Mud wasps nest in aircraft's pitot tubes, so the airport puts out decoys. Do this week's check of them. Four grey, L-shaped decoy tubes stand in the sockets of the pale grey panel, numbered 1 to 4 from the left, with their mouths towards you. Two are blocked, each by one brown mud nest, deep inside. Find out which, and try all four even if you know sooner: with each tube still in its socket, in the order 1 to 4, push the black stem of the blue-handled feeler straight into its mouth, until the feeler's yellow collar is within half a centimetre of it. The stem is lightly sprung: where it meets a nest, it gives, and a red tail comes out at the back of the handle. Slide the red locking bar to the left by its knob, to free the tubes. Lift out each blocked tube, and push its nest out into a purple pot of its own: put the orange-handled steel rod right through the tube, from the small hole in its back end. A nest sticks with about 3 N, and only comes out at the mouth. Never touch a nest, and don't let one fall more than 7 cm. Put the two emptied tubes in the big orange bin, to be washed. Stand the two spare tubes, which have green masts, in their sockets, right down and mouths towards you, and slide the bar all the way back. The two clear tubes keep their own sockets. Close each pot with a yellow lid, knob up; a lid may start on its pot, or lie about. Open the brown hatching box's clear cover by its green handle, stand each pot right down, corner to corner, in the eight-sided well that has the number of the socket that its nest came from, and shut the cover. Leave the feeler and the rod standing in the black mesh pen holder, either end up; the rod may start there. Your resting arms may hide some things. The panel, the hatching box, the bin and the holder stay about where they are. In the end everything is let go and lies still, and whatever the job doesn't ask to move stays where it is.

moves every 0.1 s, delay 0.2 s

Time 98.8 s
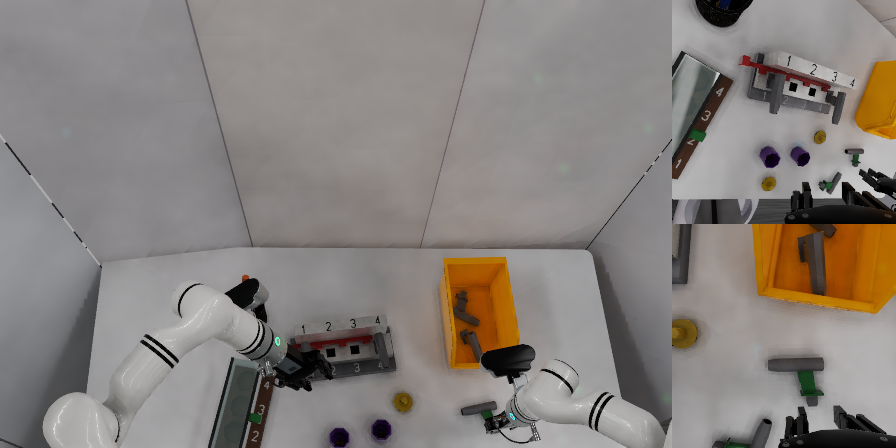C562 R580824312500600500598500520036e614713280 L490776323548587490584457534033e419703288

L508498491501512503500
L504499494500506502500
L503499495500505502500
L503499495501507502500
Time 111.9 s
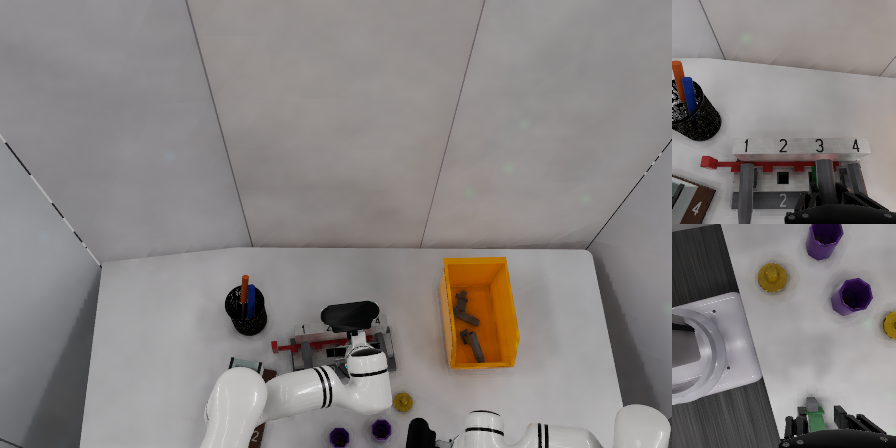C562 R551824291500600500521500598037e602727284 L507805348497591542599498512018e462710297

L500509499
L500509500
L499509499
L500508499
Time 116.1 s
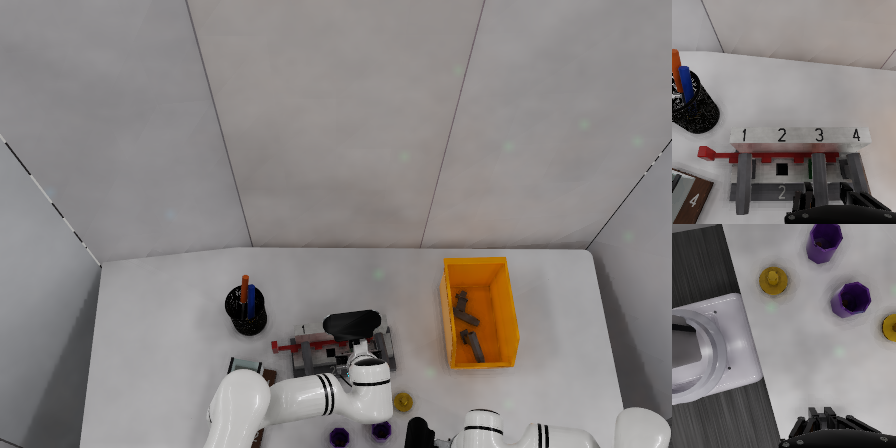C562 R550823291500600500521500598013e602728284 L507807345497591542599498512029e461711296

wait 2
R499497504497507501490 L505486495501502493505
R498494508495515503490 L510472491503505486505
R500493512494518503490 L508467493504505483500
R500494511493518502490 L506468494504505483500
R499494511493518502490 L510471490503505482500
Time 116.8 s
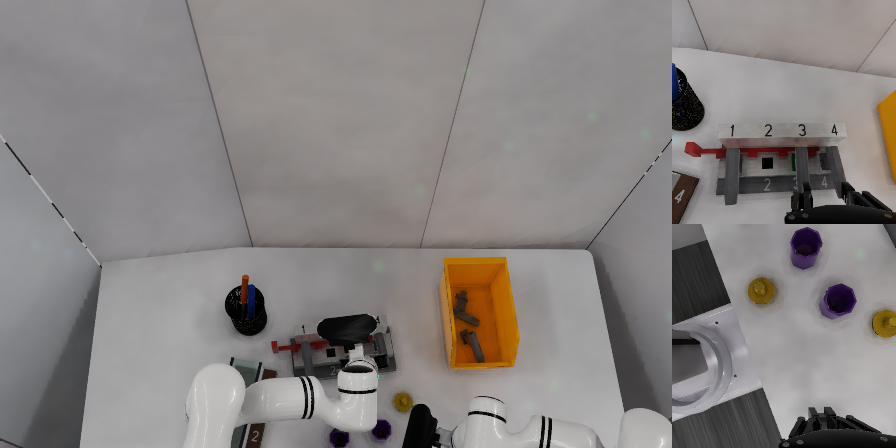C562 R549821293497600495533506594013e602728283 L511800341511589543599484506033e453709297

R499493511493518503490 L512474488503505482500
R500493511493518503490 L515479484503505483500
R500494511493518502490 L517481482503505483500
R499494510493519502490e498504498 L519485480503506482500
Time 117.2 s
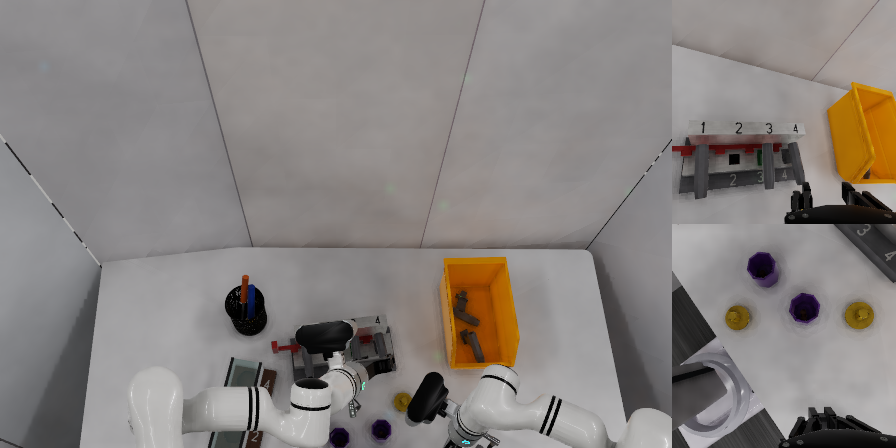C562 R549818298490599486556517581013e603727284 L517788336537581545591459497033e435708295

R498493511493518502490e499505498 L518488480503505482500
R499494508493518503490 L519496478503505483500
R498493509493518503490 L521500477503506482500
R499494510493518503490 L512503484501503489500
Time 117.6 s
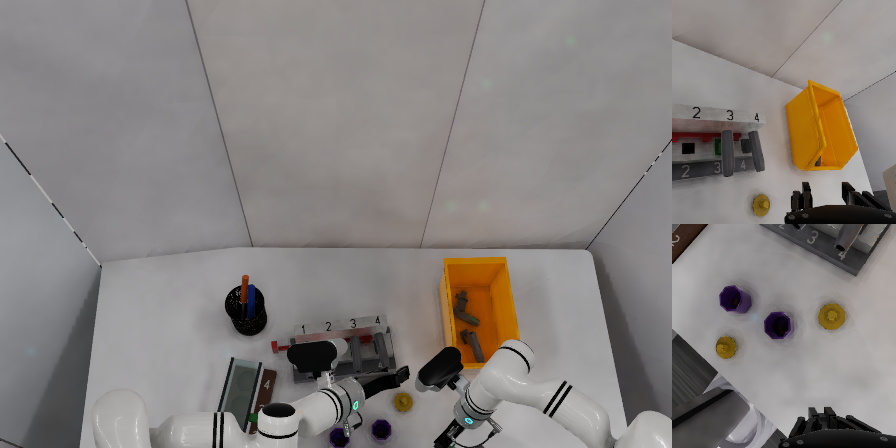C562 R548815302482596480574527562013e602728283 L526782328560566545578438488033e424717288

R499493511493518502490 L503503495499500497500
R499493511493518502490 L501500500
R498493511493518503490 Le499505496
R498493511493518503490 Le499506495
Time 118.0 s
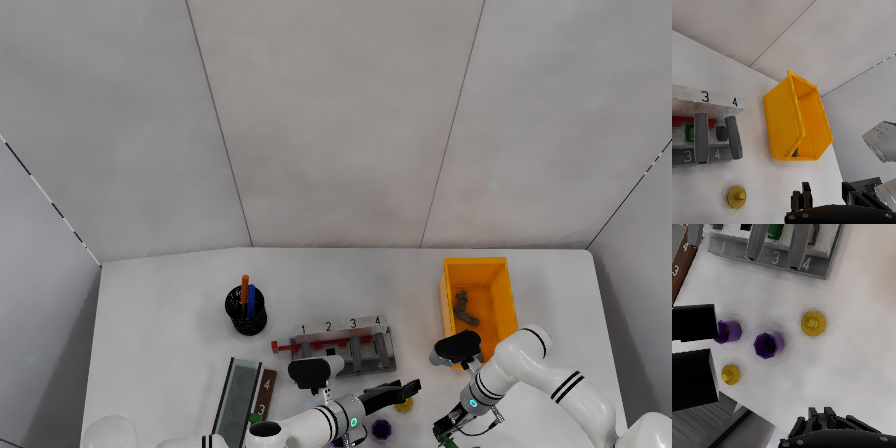C562 R547813306472593476586535537013e602728284 L530783323569558543569429484033e420727281

R499493511493518503490 L499501499
R499493511493518503490
R499493511493518502490
R499493511493518502490
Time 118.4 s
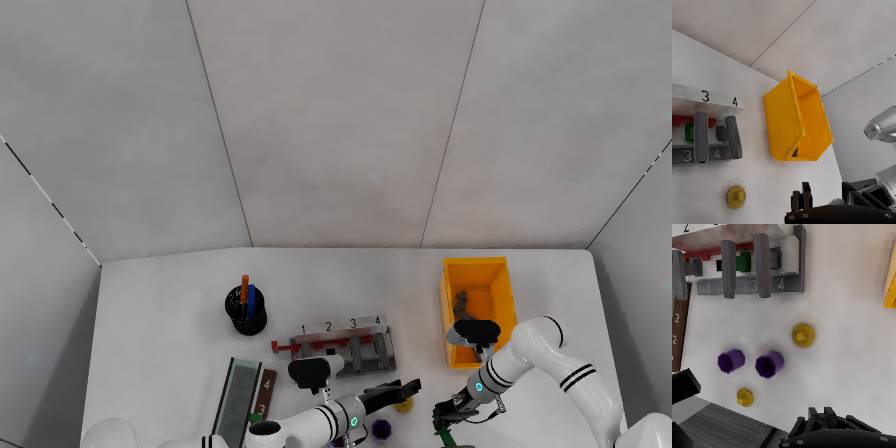C562 R546810311462589476590542510013e602727284 L530783324569558543569429485033e420728280

R499493511493517503490
R499493512493517503490
R499493511493518503490
R499493511494518503490e502505495 Le500506496
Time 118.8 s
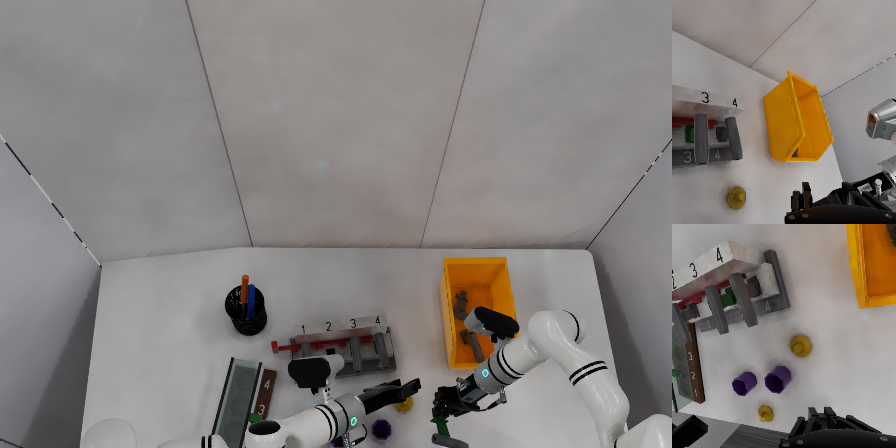C562 R546807315452585478588545483013e603727284 L530782324569558543569429484033e419728280

R500494512494518503490 Le500506496
R500495510492518502490
R499494510492518503490
R498493512494518503490
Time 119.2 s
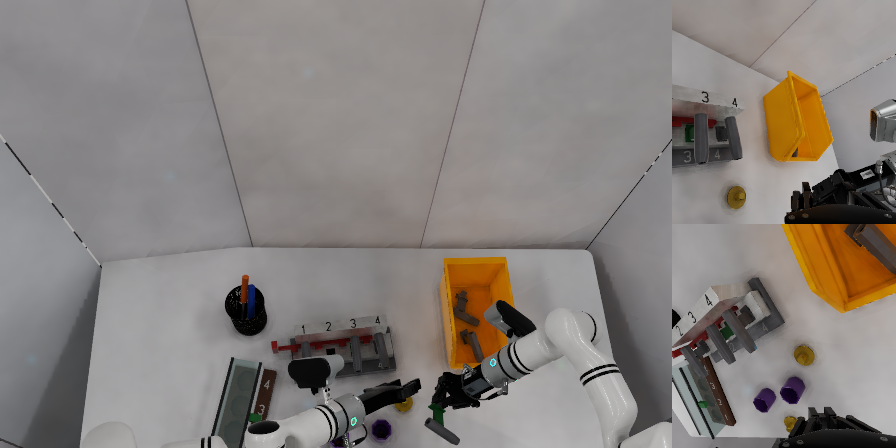C562 R545804320444581483578545456013e604729282 L530782323569558543569429484033e419729279

R500494512494518503490
R499493512494517503490
R500493512493518502490
R499493513494518503490
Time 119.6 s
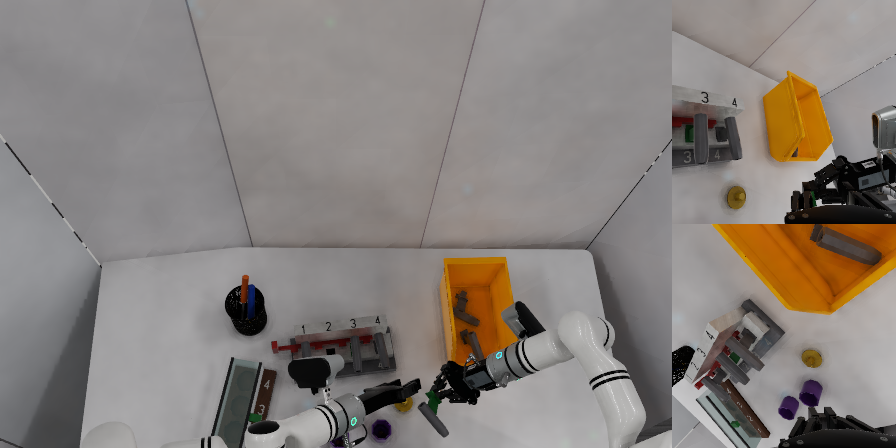C562 R544801324437577491561542433013e606730279 L530782324569558543569429484033e419729279

R499493513494518503490
R500494512494518503490
R500493512494517503490
R500494511494516502490
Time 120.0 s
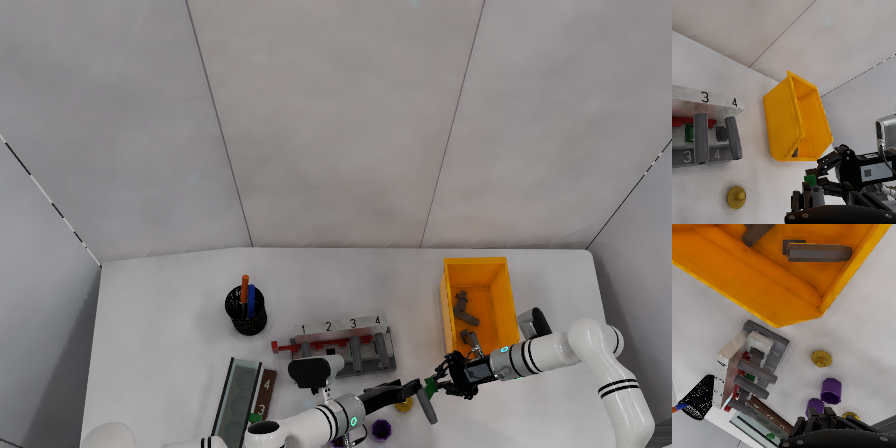C562 R543799329433574500540536416013e608731276 L530782324569558543569429484033e419729279

R500494510496513502490 Le500505497
R501496509497511502490 Le500505496
R502499505498507501490
R500498505498506500490
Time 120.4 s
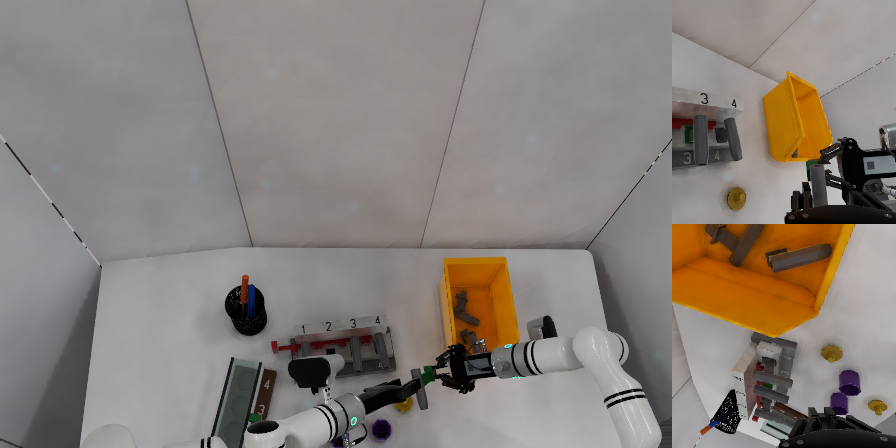C562 R543796333431572509519530407013e610732273 L530782324569558543569429484033e419730279

R500497506497508501490
R500496507498508501490e499505495
R501497507497509501490e500506495
R499499503498505501490
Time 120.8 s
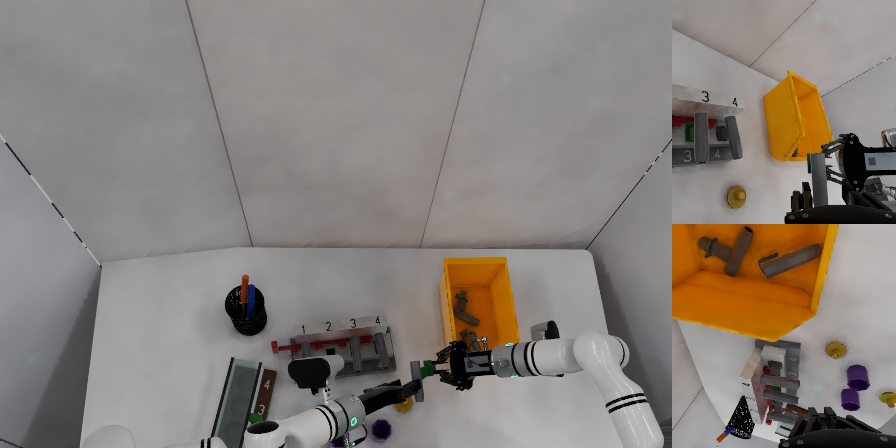C562 R543795335431571513509527404013e611732271 L530782323569558543569429484033e419730278

hold
hold
hold
hold
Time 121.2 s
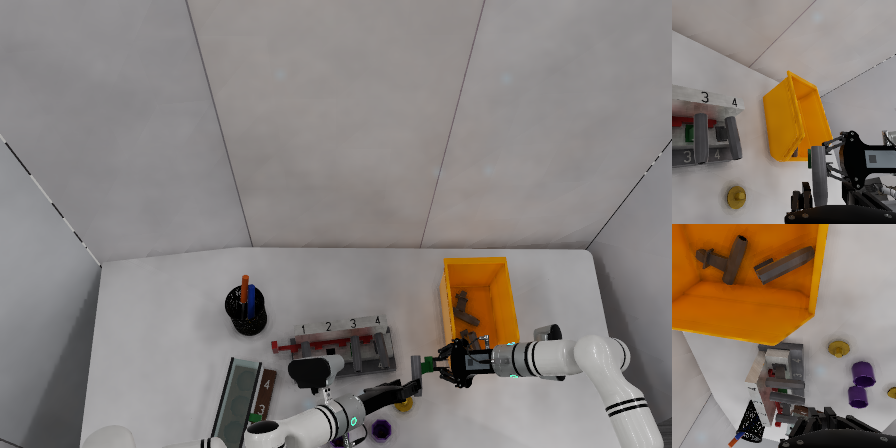C562 R543795336431571516503525403013e611733270 L530782324569558543569429484033e420731278

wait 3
L504504504
L508508507
L509508507
L509505505
L507504504
L506504503
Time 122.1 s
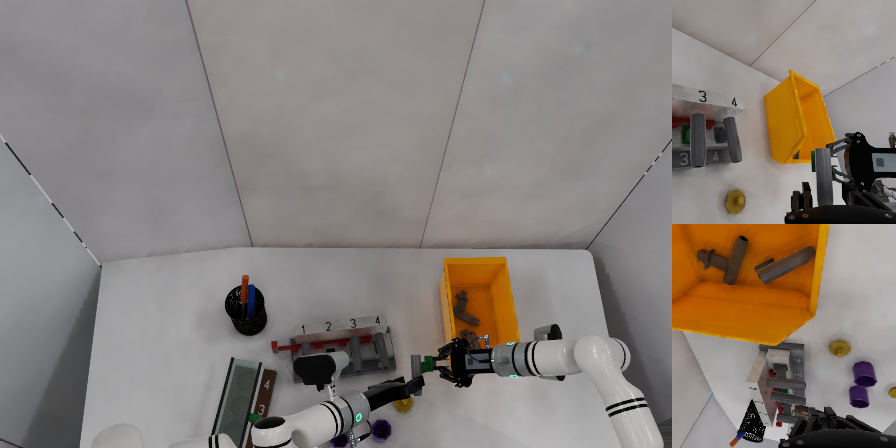C562 R543794336431571516503525403013e611734270 L532785326569558543569429485033e422732279

L506504503
L505502503
L505502502
L505503503
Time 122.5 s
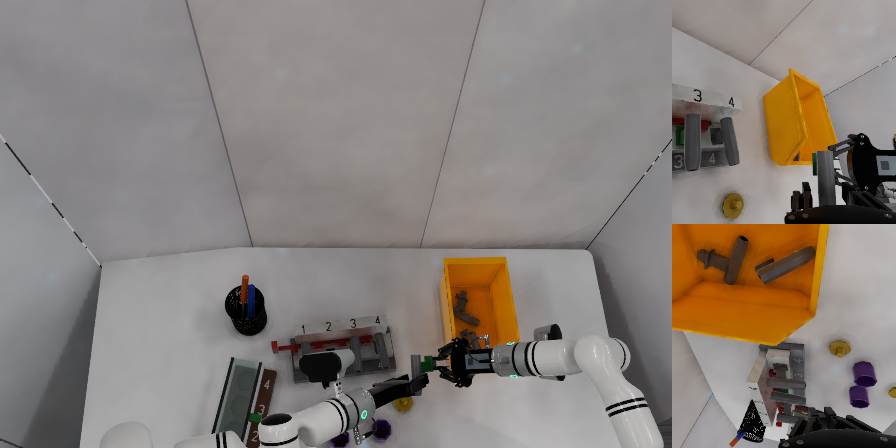C562 R543794336431571516503525403013e611734270 L534787327569558543569429485033e425733280

L503503502
L502501501501500499467
L501500501501500499467
L499501501500500500479
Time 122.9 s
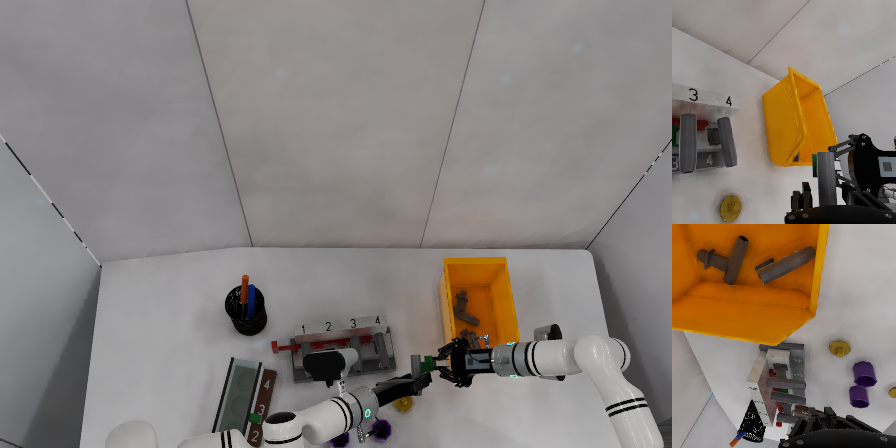C562 R543794336431571516503525403013e611734270 L536787328570557543569429484027e426734280

L500500501500500500483
L500500501500500500483
L500500501500500500483
hold
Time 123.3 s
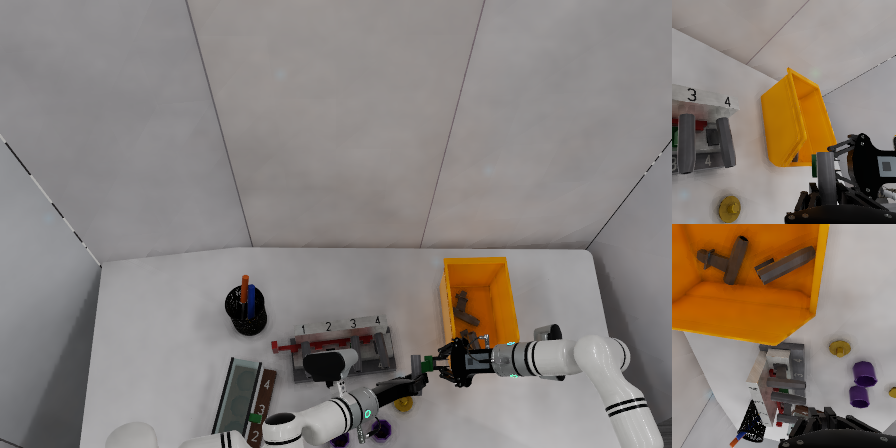C562 R543794336431571516503525403013e611734270 L536788328570557543568429484018e426734280

hold
hold
hold
R500500499500500500515
R500500499500500500515
R500500500500500500512
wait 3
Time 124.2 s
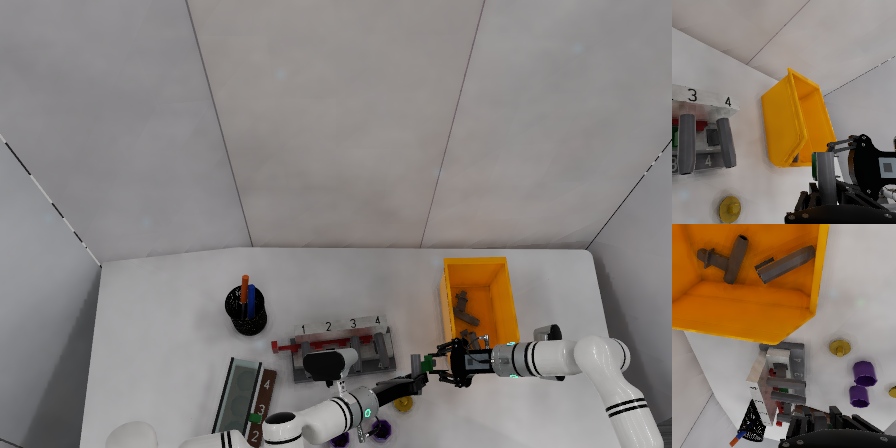C562 R543794336431571516503525403026e611733270 L536788328570557543568429484018e426734280

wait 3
R508492498
R516483496
R511495495498501496500 L486499505497499507490
R502511493496501493500 L472497511495497513490
R497511494497499495500 L475496512497497511490
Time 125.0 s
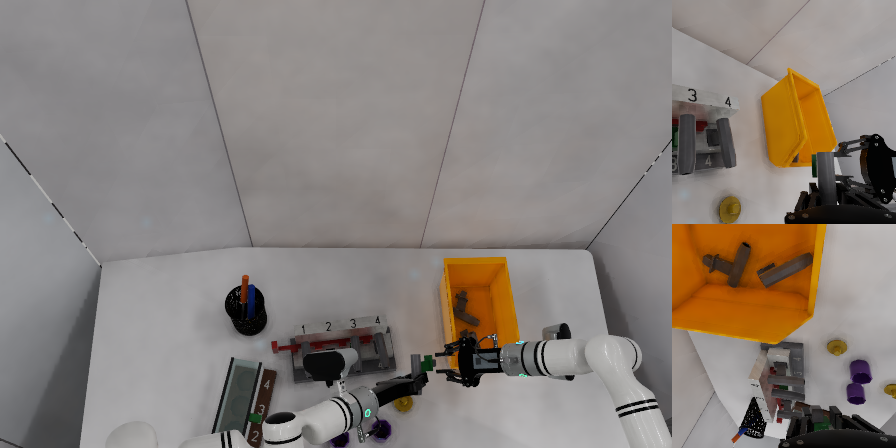C562 R546791335432572516502524403027e613732270 L535788328569559543569430485018e426732281

R492517496497500493500 L477500511497498510490
R488528494494501490500 L474505510495497512490
R485526493495500491500 L474505512496497512490
R486526495496500490500 L475507511496497512490
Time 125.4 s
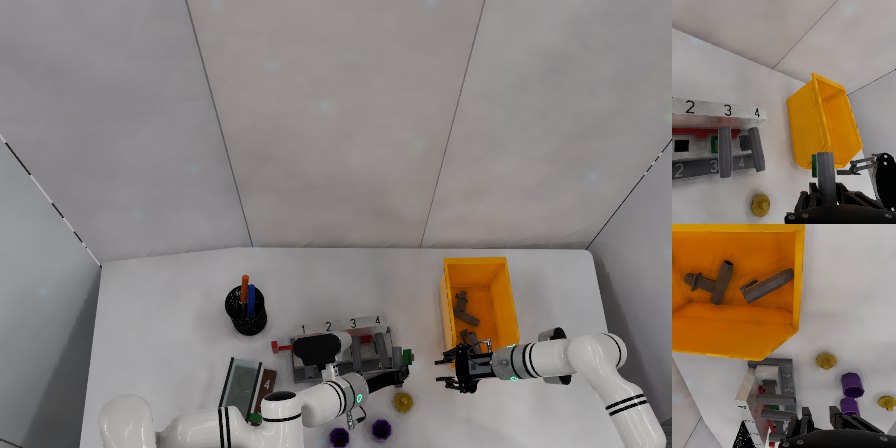C562 R545799332441580512503517401026e611731272 L525787332557571541580441491018e426720288

R485530493495500489500 L472509512495497513490
R485525494495500491500 L474508511496497512490
R485526494495500491500 L477509510496496512490
R485530493494500489500 L476512509495497513490
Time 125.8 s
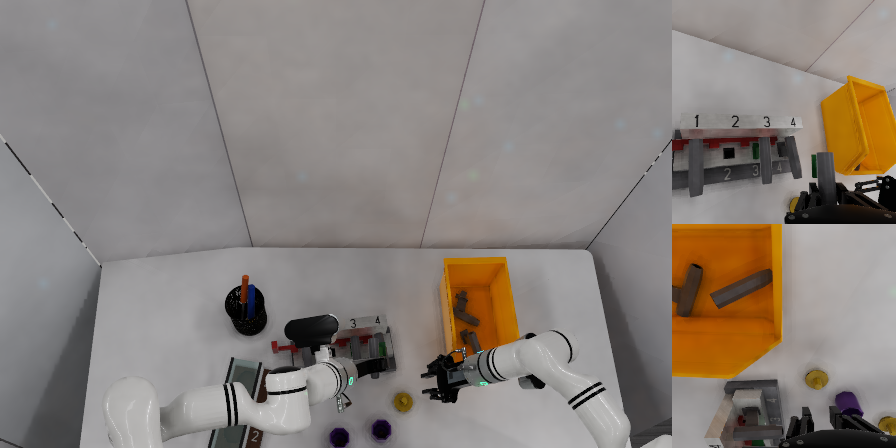C562 R540810329454588505503508400026e604732279 L515790337542582538590456498018e430710293

R485526493495500491500 L480510507495497511490
R490512496498499496500e482507505 L482514506494496513490
R496503498e493506499 L481519506493496516490
R499501499 L483522504493497517490
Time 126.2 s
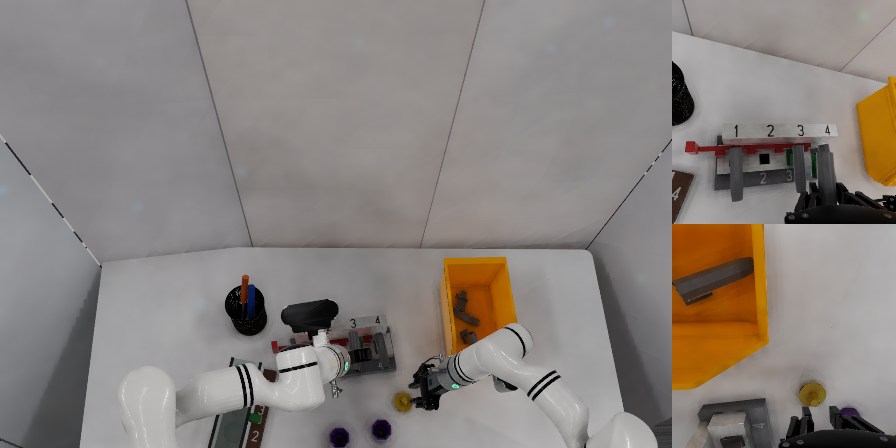C562 R536821327465594499503500400027e594734285 L505794341524591534596472505018e437705296

L486523502493497517490
L494515499495498510490
L496513498498499503490
L491514501499499502490
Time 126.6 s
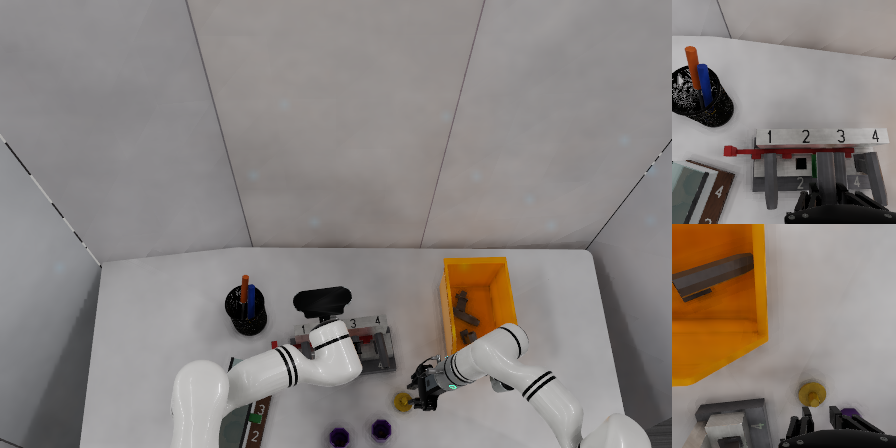C562 R535821327466594499503500400026e593735284 L498802344502596527599495511018e451706298

L489515502
L494511501
L496510500
L497509500
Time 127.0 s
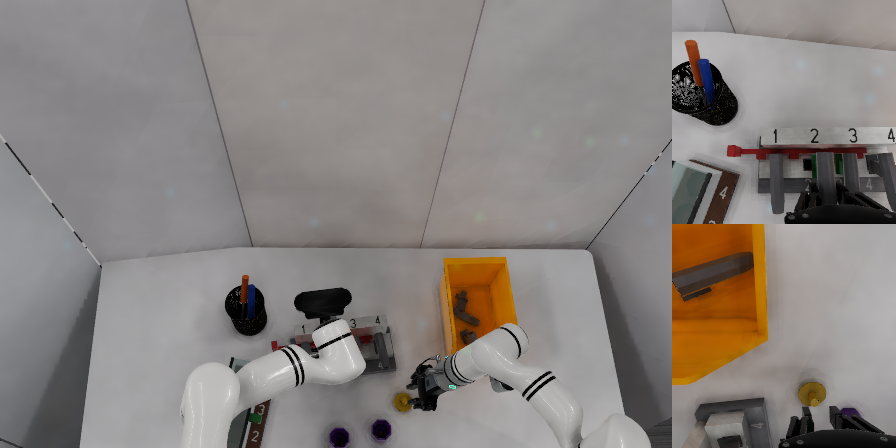C562 R535821327466594499503500400027e592735284 L496807345499597526599498511018e454709298

L498509499
L498509499
L498509499
L497509499
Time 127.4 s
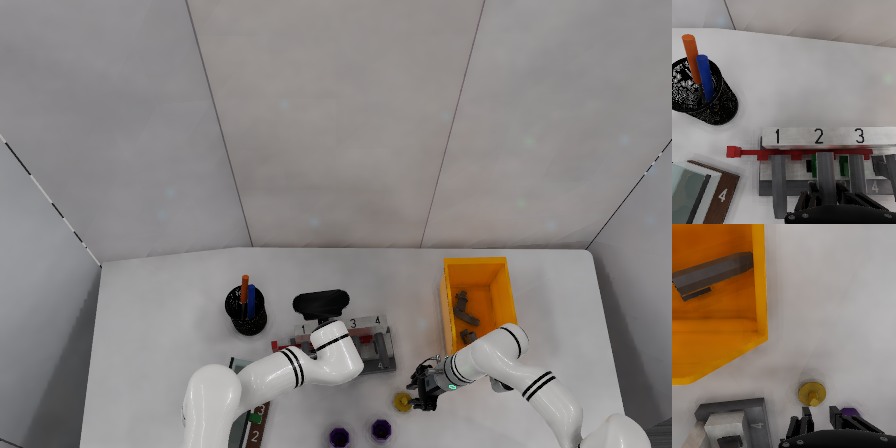C562 R535821327466594499503500400026e592735284 L495809345499597526599498511018e454710297

L497508499
L498505499
L499503499
L499502499
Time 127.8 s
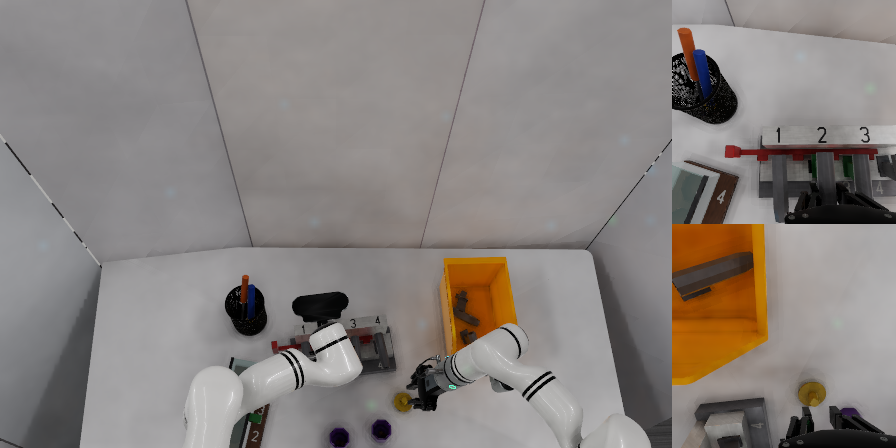C562 R535821327466594499503500400027e592735284 L495812345499597526599498511018e454712297

L499502499
L499501499
L499501499
L499501499
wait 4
R496511499 L499503499
R493522498 L499505499
R491523497 L501506499
R491520498 L501506501
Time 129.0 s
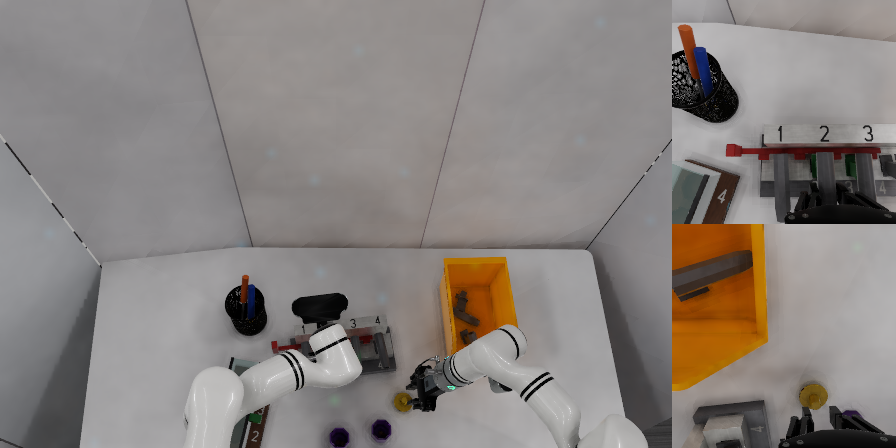C562 R535824327466594499503500400027e591736284 L494813345499597526599498512018e454713297

R493513500 L501507501
R495508500 L500507501
R497503501500500500473 L500507500
R499501501500500500473 L500507500
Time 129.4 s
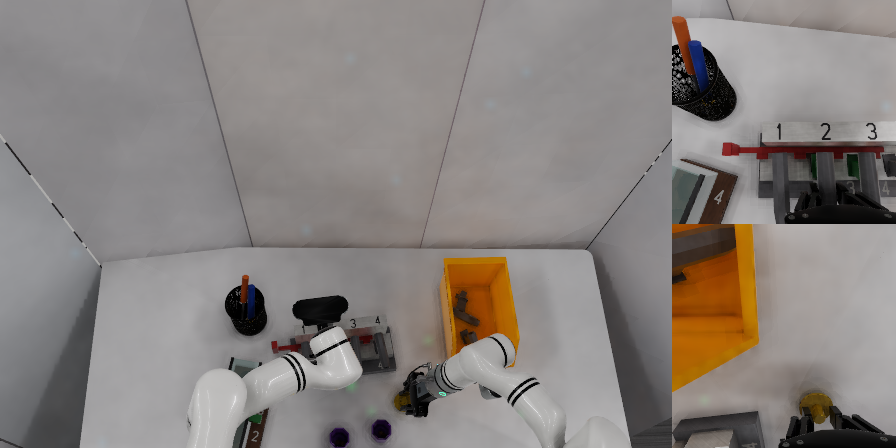C562 R532831326466594499503500400027e587739284 L495816345499597526599498512018e455714296

R499499501501500500485 L500504500
R499499501501500500487
R500500501500500500487 L500500500500500500514
R500500501500500500487 L500500500500500500513
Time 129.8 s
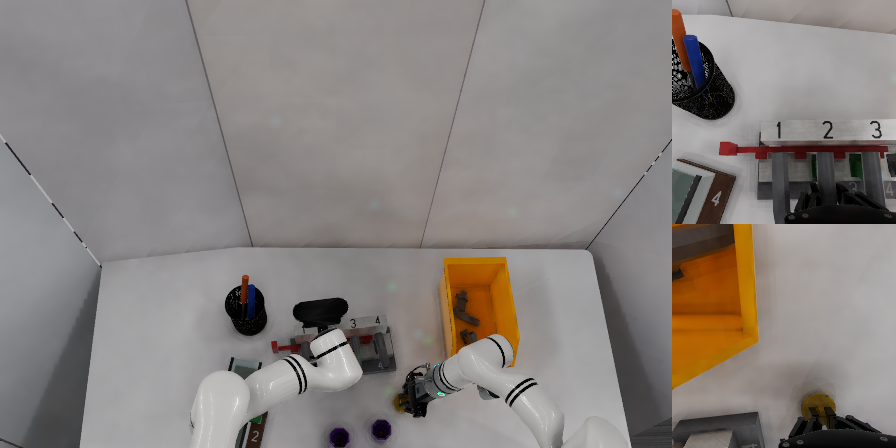C562 R532832326466594499503500400013e586739284 L495818345499597526599498512018e455716296

L500500500500500500510
hold
hold
hold
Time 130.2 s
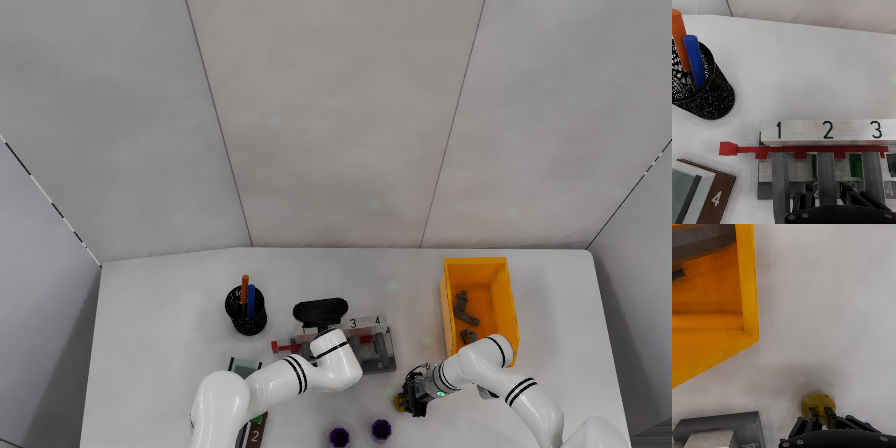C562 R532832326466594499503500400013e587739284 L495818345499597526599498512029e455716296

hold
R500488500
R499477499
R491474493500494500490 L500495499
R482476487500489500490 L500490497
R479478487500489500490 L500488498
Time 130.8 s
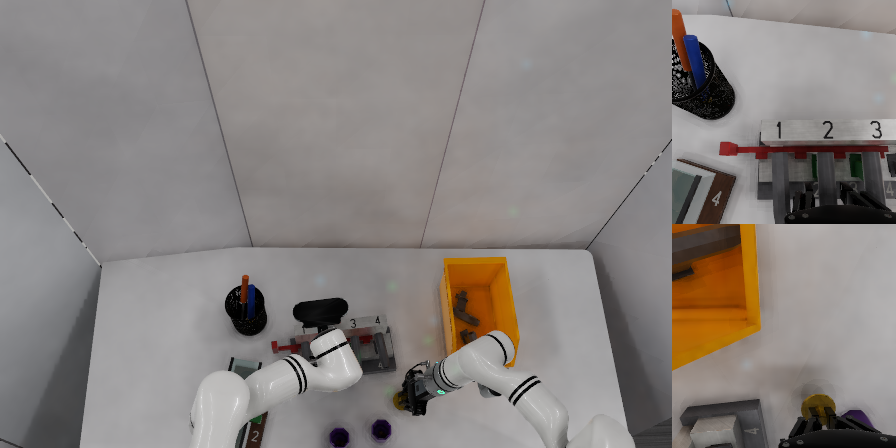C562 R531826326466594498504500400013e588737284 L495818345499597526599498512029e455715296

R477484484500489500490 L501480499
R474489482500488500490e484502504 L501473497
R472491480500489500490e481503503 L500472498
R470494480500489500490 L499484500
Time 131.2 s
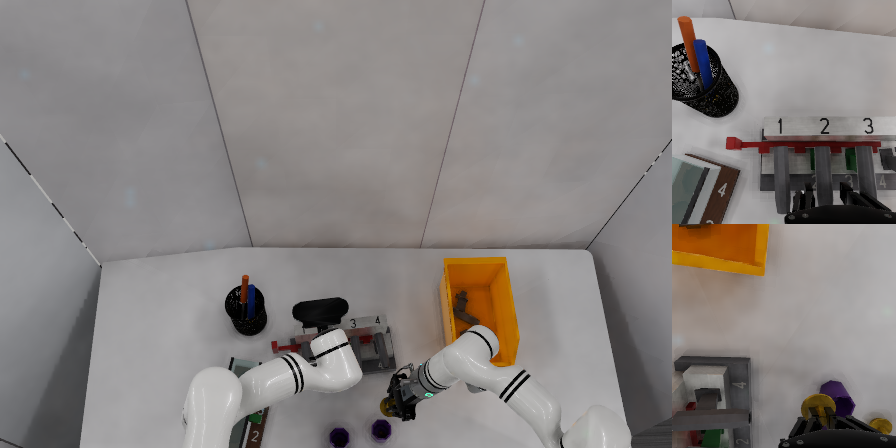C562 R522818320467594493520500402013e586735287 L495812343499597525599498512029e453712297

R470496479500488500490 L500494501
R473497481500489500490
R484499488499493500490
R487503490499494500490
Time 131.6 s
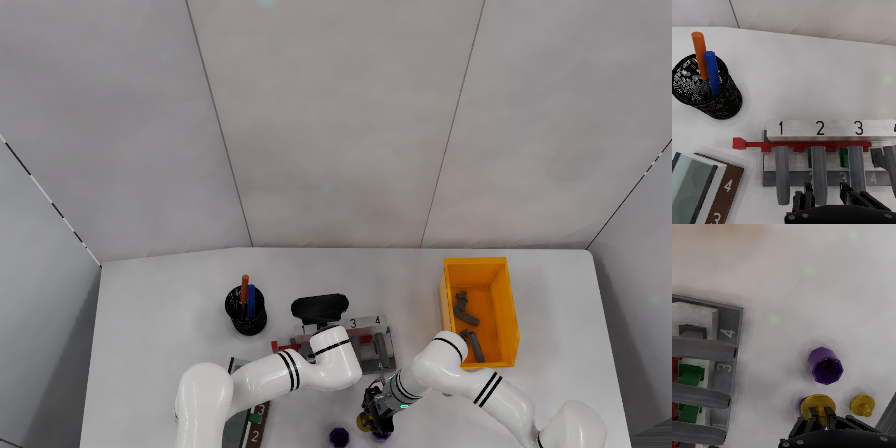C562 R510816312468594489535501406013e578736289 L495807342499597526599498512029e451709298

R487505490500494499490
R486504490500494500490
R489503493500495500490
R491503494500497500490
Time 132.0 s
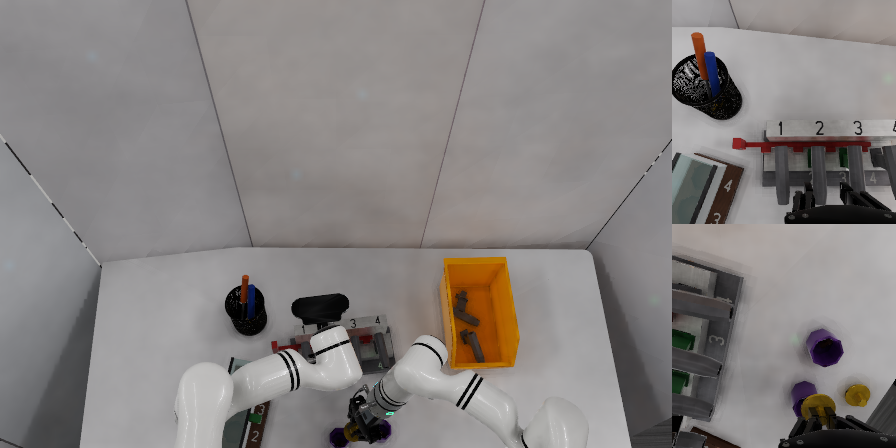C562 R504817308469594485543500410013e573735290 L495807342499597526599498512029e451708298

R492503494500497500490
R494503495
R494502496500498500490
R494502497500497500490
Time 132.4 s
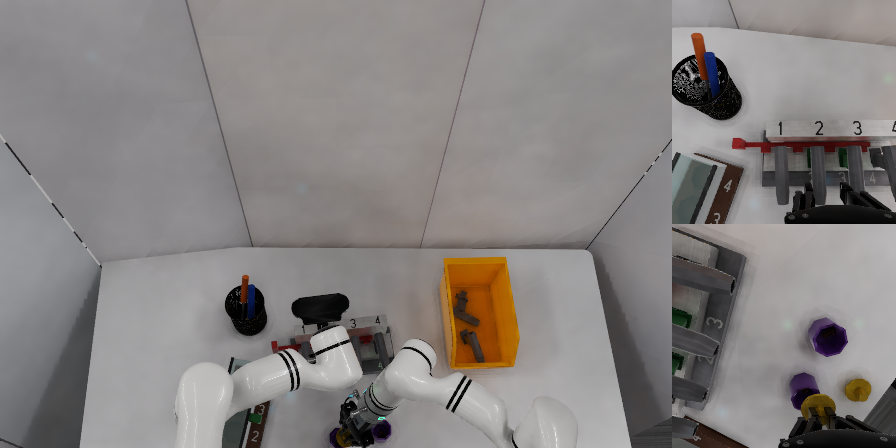C562 R501818306470594484547500412013e569736290 L495806342499597526599498512029e451708298

R495502497e496494504
R496501497e498494504
hold
hold
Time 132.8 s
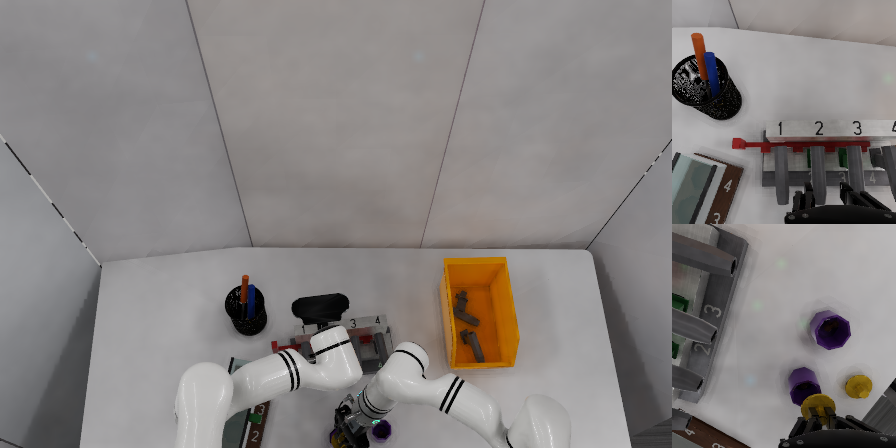C562 R499819305470594483550500413013e567735290 L495806342499597526599498512029e451708298

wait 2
R499503502500499500490 L485502504503500501494
R498506504500498500490 L470503507507500502494
R497505504 L463505508507499502500
R497504503500498501490 L465504509507499502500
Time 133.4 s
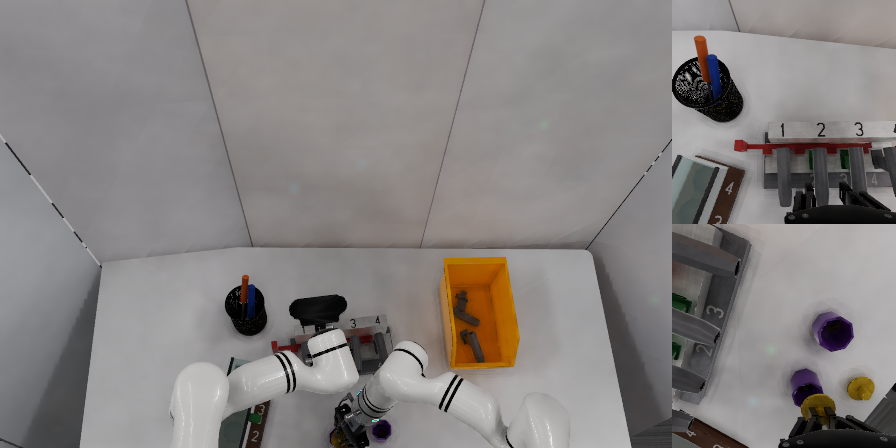C562 R499820306471594483550500414013e567734291 L492807343498596529599498511026e449708297

R497505502 L464505509508499502500
R497506501 L466505508508500502500
R497506500 L466505508506500501500
R498507499e497496502 L465504508505500501500e471510488
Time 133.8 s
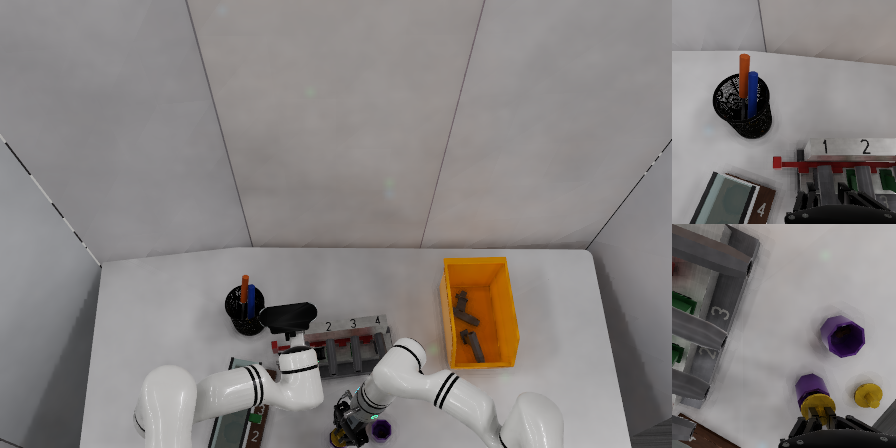C562 R499822307471594483552500415013e565734291 L478808346495592539599500513024e437709295

R499504499e498495503 L471507507503499501500e478512489
L479510505
R500500501500500500514 L490513507
R500500500500499500512 L494517509
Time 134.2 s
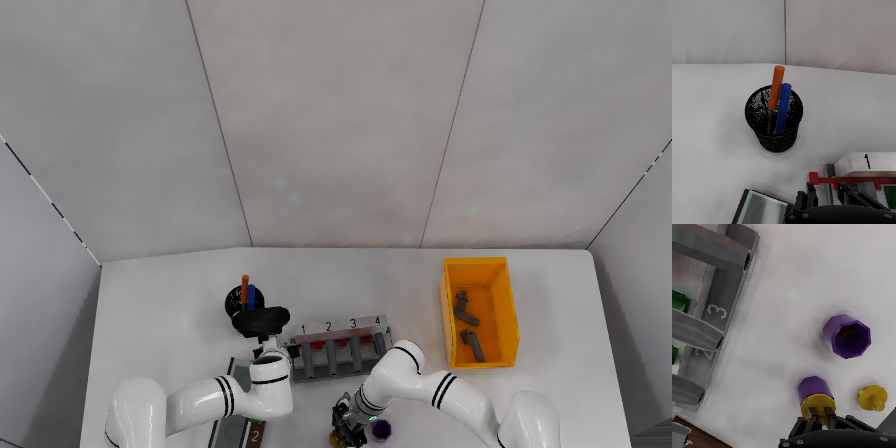C562 R498824307471594482552500415013e564733291 L466810350494589545599500512024e429712292

R499500499500499500510 L499519507
L500519506
R500492499 L500512503e503514497
R501485500 L501506500e499510497
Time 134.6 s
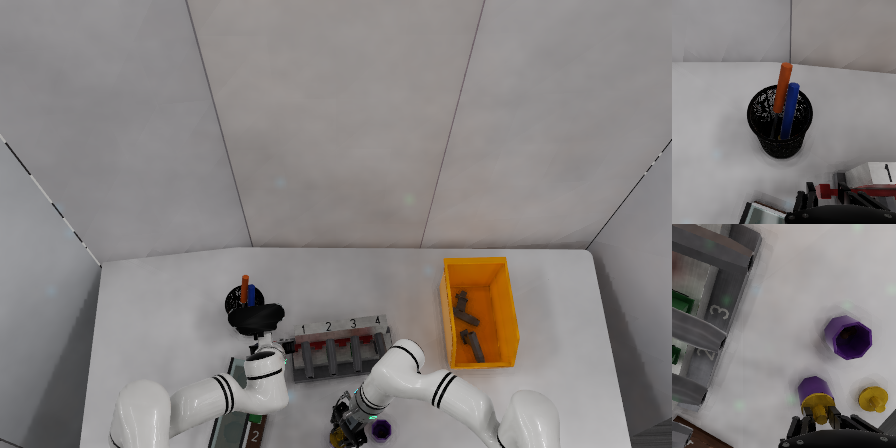C562 R498824307471594482553500415024e564733291 L464816353494589545599500513024e429715291

R501488501e504490507 L499503499
R501490502e504489507 L498502499
R501488503 L498501500
R501488502
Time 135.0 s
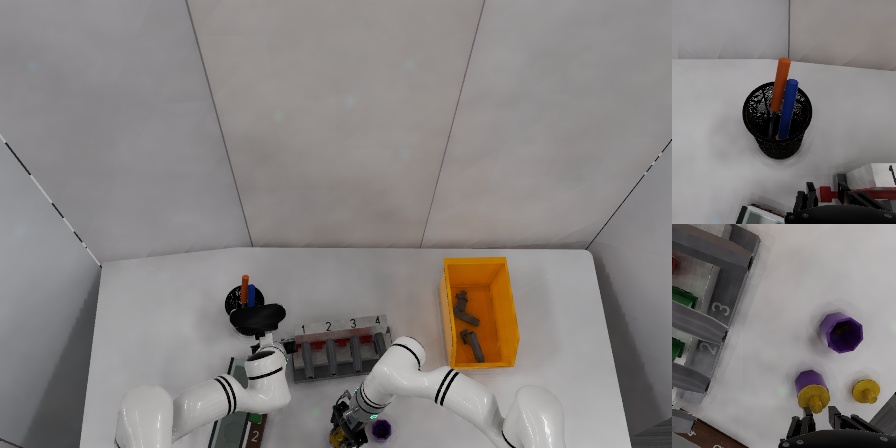C562 R498820307471594482553500415024e565731293 L464818354495589545599500513024e430718291

R502490501
R501491501
R501493501
R501493501
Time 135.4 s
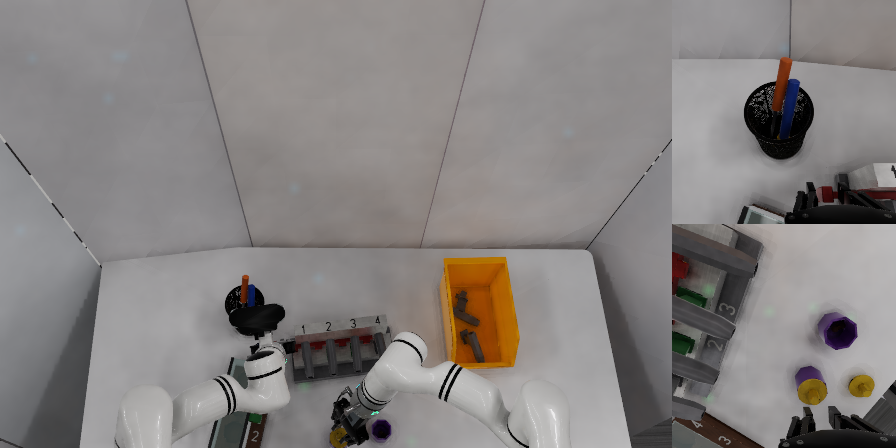C562 R498816307471594482553500415024e567728294 L464818354494589545599500513024e430718291

R500493500
R500493500
R501495500
R501498501
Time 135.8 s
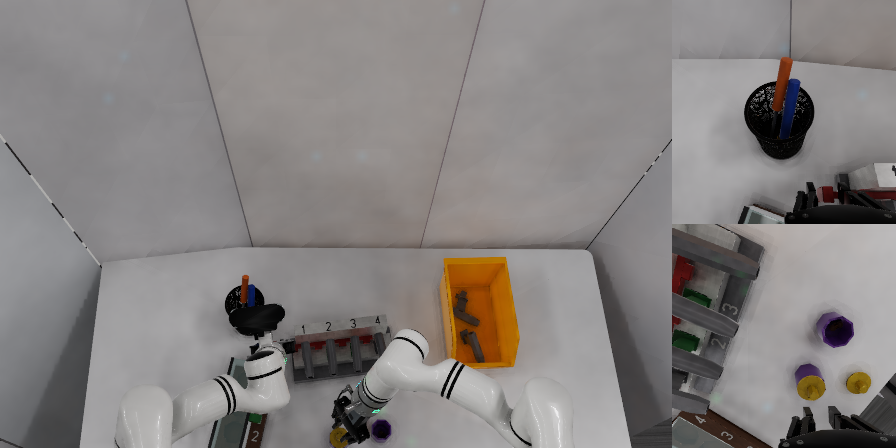C562 R499814307471594482553500415024e568727295 L464818354494589545599500513024e430718291

hold
hold
R506505488 L501500500500500500476
R513511476 L501500500500500500476
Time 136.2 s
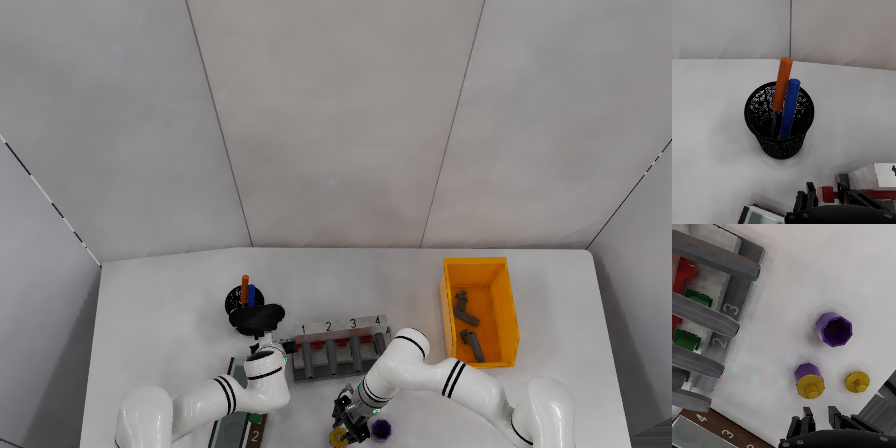C562 R499813308471594482553500415024e569727295 L464818354494589545599500513024e430718291

R518515471 L500500500500500500488
R518514473 L500500500500500500489
R518514472 L500500500500500500489
R517514473
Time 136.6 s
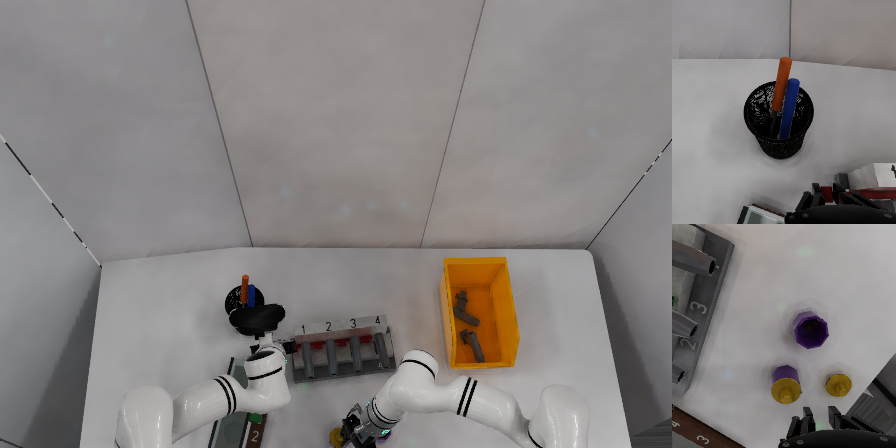C562 R504817298471594482553500415024e576731292 L464818354494589545599500513012e430718291

R510509485 L506500500
R503503496e503506495 L511500501
L515500502
L515499502
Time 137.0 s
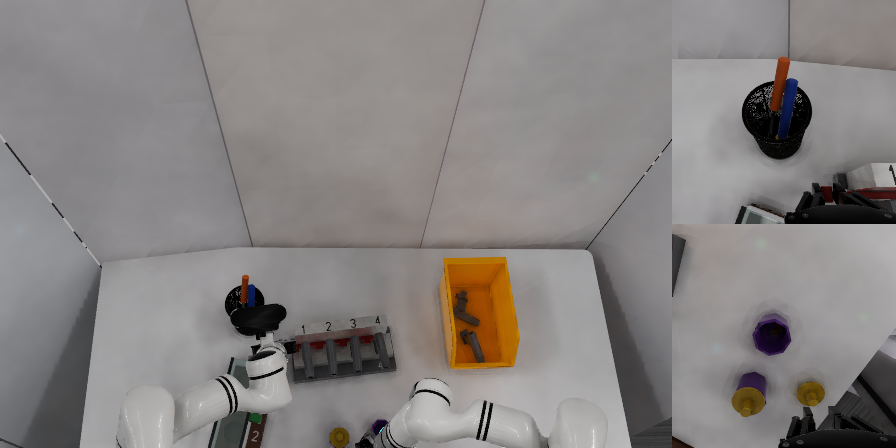C562 R509821290471594482553500415024e582735288 L465818354494589545599500513012e431719291

L512499501
L508499501
L505499500
L503499500
